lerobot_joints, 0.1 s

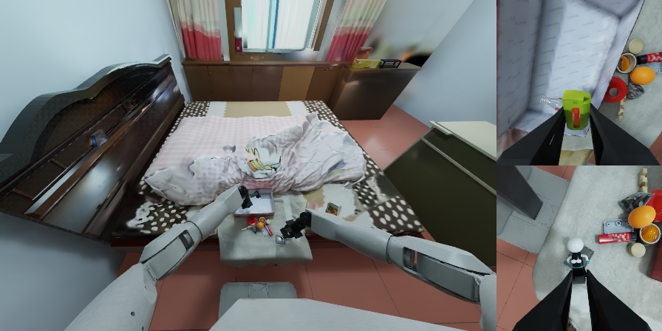R joints -34 -44 83 75 3 5 47, 400 -167 64, -18 43 -88, 92 40 0, 21. L joints 32 21 -59 -60 -10 40 45, 587 68 98, 10 -18 -98, -94 -33 -3, 35. Torso joints -297. Base. Camera 160 58 991, 66 0 -75, 0 -100 -1
{"right_j1.pos": -33.9, "right_j2.pos": -44.0, "right_j3.pos": 82.7, "right_j4.pos": 75.1, "right_j5.pos": 3.4, "right_j6.pos": 4.7, "right_j7.pos": 46.9, "right_grip.pos": 24, "left_j1.pos": 32.3, "left_j2.pos": 21.0, "left_j3.pos": -59.2, "left_j4.pos": -60.4, "left_j5.pos": -9.6, "left_j6.pos": 40.4, "left_j7.pos": 44.9, "left_grip.pos": 39, "t1.pos": -297.3, "forward.pos": 0.0, "left.pos": 0.0, "turn_left.pos": 0.0}

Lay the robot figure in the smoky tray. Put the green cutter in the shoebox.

{"right_j1.pos": -33.9, "right_j2.pos": -44.0, "right_j3.pos": 82.7, "right_j4.pos": 75.1, "right_j5.pos": 3.4, "right_j6.pos": 4.7, "right_j7.pos": 46.9, "right_grip.pos": 18, "left_j1.pos": 30.8, "left_j2.pos": 18.8, "left_j3.pos": -55.0, "left_j4.pos": -58.9, "left_j5.pos": -7.4, "left_j6.pos": 44.7, "left_j7.pos": 40.8, "left_grip.pos": 33, "t1.pos": -297.3, "forward.pos": -0.1, "left.pos": 0.1, "turn_left.pos": 0.0}
